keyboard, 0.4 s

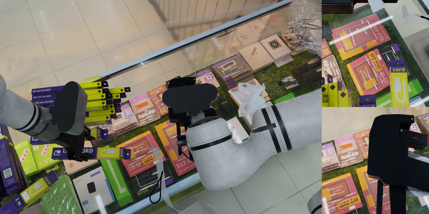R 85 651 209, 5 94 33, 99 -9 12, 40. L -183 667 190, 31 95 0, 0 0 -100, 42. Camera 743, 0 91 41, 100 0 0

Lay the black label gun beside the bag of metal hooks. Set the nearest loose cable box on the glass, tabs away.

R> d1 f7 w3 x1 L> d1 f8 x1
